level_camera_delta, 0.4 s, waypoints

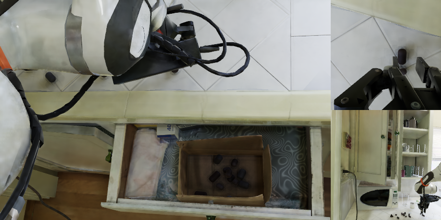R -173 662 327, 0 100 2, -99 0 -15, 33. Camera 711, -25 92 31, 97 26 0

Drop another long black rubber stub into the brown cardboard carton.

R503529500498498499501
